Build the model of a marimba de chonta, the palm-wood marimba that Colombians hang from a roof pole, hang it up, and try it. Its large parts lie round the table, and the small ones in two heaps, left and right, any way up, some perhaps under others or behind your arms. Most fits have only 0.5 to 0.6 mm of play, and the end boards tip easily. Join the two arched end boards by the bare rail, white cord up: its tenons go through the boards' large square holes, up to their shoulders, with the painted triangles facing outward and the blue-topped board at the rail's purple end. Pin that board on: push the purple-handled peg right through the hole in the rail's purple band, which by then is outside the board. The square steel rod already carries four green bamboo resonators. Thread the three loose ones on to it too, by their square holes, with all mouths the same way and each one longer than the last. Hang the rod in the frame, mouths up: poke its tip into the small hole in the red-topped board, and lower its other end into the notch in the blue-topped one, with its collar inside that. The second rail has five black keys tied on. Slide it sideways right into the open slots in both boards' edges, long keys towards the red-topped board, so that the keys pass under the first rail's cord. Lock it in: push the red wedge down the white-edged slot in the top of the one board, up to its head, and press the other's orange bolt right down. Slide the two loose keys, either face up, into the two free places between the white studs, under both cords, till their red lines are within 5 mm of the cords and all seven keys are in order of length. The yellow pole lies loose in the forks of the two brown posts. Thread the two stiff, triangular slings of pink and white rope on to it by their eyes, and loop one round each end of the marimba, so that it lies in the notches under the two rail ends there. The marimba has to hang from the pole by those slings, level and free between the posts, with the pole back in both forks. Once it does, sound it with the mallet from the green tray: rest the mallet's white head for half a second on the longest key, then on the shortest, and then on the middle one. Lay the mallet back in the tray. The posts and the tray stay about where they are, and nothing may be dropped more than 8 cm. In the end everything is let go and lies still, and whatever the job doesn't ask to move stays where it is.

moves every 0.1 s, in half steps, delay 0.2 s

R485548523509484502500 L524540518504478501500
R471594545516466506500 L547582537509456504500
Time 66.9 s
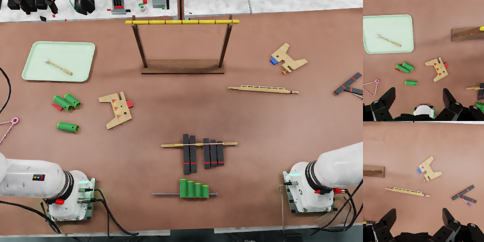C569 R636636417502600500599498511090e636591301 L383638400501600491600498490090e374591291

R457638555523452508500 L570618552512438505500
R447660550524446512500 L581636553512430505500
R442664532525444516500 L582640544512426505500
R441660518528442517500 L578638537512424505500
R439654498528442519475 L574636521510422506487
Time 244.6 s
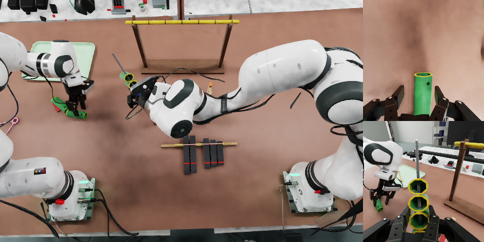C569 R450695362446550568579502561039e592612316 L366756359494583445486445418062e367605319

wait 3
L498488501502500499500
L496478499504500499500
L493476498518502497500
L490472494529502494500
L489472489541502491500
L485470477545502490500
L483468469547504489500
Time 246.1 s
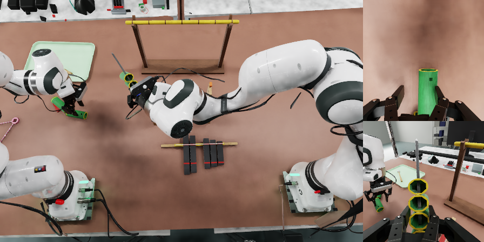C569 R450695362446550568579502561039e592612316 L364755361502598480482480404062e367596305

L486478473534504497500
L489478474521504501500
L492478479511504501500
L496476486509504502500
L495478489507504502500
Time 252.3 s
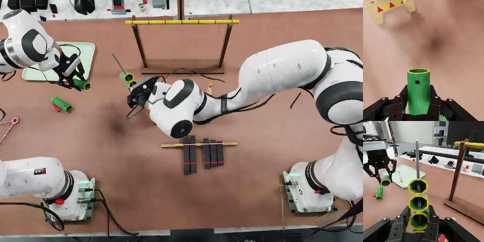C569 R450695362446550568579502561039e592612316 L389709376525595480451495413041e374589283

L626362559484538457490
L623364558484536457490
L618372553485534459490
L611376549485534461490
L600386541488530462490
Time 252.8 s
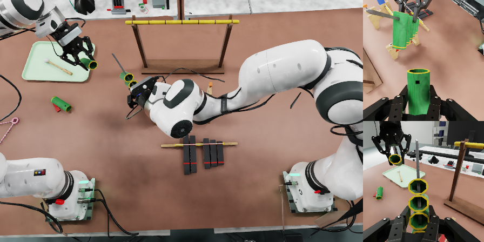C569 R450695362446550568579502561039e592612316 L408684387539585464434498425041e373593296

L593392537488528464490
L584404527491526467490
L579412518492524469490
L572440499495520474490
L566462484496516478490
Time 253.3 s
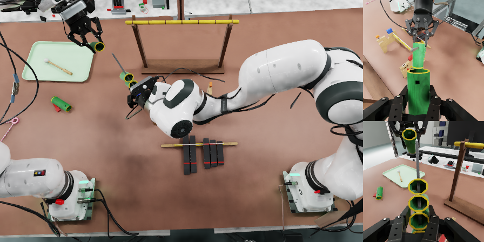C569 R450695362446550568579502561039e592612316 L419672393544578454426502433041e373598308

L559476472497512482490
L551480466498510484490
L544480465500508484490
L541480466500506485490
L536476472502506485490
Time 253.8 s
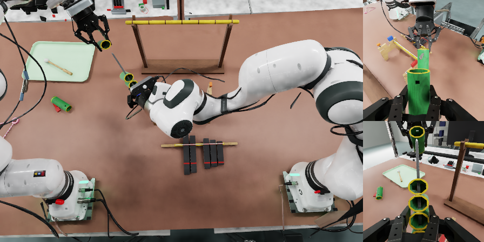C569 R450695362446550568579502561039e592612316 L424674393544575450423503436040e374600312

L534472474502506485490
L533468477504504484490
L532466479505504486490
L532466479505504486490
L531464477505504486490
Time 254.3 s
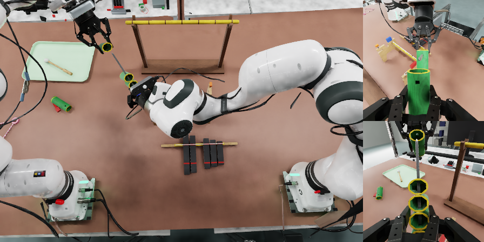C569 R450695362446550568579502561039e592612316 L425675392544574450423503436040e374600312

L525470477503504489490
L513478480502504493490
L505486486
L500494494
hold
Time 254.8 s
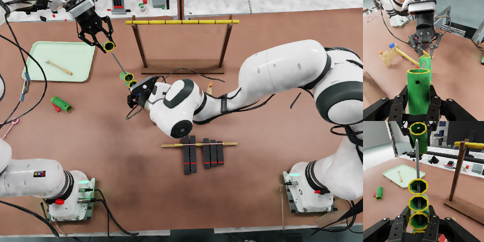C569 R450695362446550568579502561039e592612316 L429671389547573450422509438040e374599310

hold
L499504502
L499502504
L499502504
L499500504
L499500504
L499500504
L499500504
L499500504
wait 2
L501498504
